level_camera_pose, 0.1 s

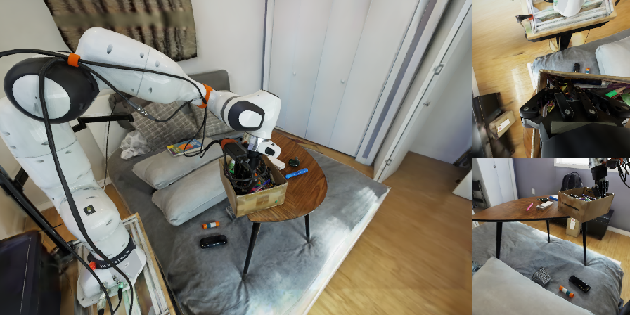R 13 500 496, -26 94 -24, -43 11 90, 24. Camera 575, 0 58 82, 100 0 0
R503625374474594476457511590024

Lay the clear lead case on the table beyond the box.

R503625374475594478455509589024
